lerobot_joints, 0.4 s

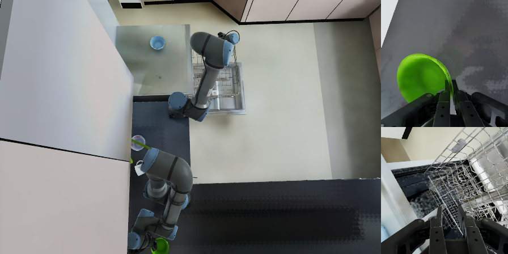R joints -206 -128 -111 -37 129 5, -207 -810 799, 60 -21 -77, -63 47 -61, 28. L joints -21 -67 -151 -42 107 30, 153 552 929, -21 26 -94, 59 -73 -34, 6. Camera -76 141 2418, 0 -20 -98, -100 2 0
{"right_j1.pos": -206.2, "right_j2.pos": -127.6, "right_j3.pos": -110.8, "right_j4.pos": -36.7, "right_j5.pos": 129.0, "right_j6.pos": 4.6, "right_grip.pos": 32, "left_j1.pos": -21.4, "left_j2.pos": -67.1, "left_j3.pos": -150.7, "left_j4.pos": -41.8, "left_j5.pos": 107.3, "left_j6.pos": 30.5, "left_grip.pos": 6}

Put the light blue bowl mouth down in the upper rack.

{"right_j1.pos": -202.8, "right_j2.pos": -122.4, "right_j3.pos": -105.7, "right_j4.pos": -45.8, "right_j5.pos": 136.6, "right_j6.pos": 16.9, "right_grip.pos": 31, "left_j1.pos": -21.4, "left_j2.pos": -67.1, "left_j3.pos": -150.7, "left_j4.pos": -41.8, "left_j5.pos": 107.4, "left_j6.pos": 30.5, "left_grip.pos": 0}
